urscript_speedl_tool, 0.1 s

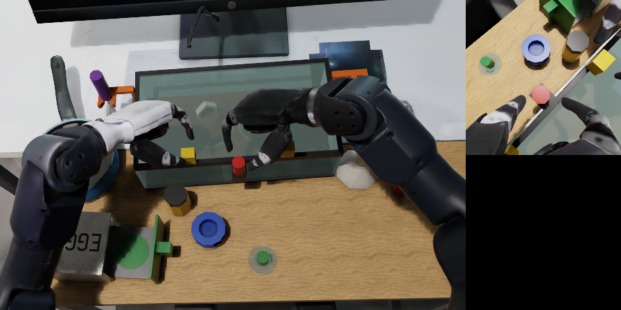R -13 733 321, -33 87 -37, -74 0 67, 38, tips 16 89 172, 17 143 187, 0 93 117, -19 97 120, -36 103 117. L -101 727 335, 61 77 -18, 29 0 96, 35, tips -4 91 164, -3 145 176, 10 97 112, 24 100 112, 41 104 109. Camera 874, -3 91 40, 100 4 0

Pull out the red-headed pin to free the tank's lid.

speedl(in_tool([-0.007, -0.004, 0.020, 0.00, 0.00, 0.00]), a=5) # right
rq_move(139) # right
set_thumb([0.000, 0.000, 0.000]) # right
set_index([0.000, 0.000, 0.000]) # right
set_middle([0.000, 0.000, 0.000]) # right
set_ring([0.000, 0.000, 0.000]) # right
set_little([0.000, 0.000, 0.000]) # right
speedl(in_tool([0.043, -0.002, 0.042, 0.03, -0.01, -0.02]), a=5) # left
rq_move(162) # left
set_thumb([0.000, 0.000, 0.000]) # left
set_index([0.000, 0.000, 0.000]) # left
set_middle([0.000, 0.000, 0.000]) # left
set_ring([0.000, 0.000, 0.000]) # left
set_little([0.000, 0.000, 0.000]) # left
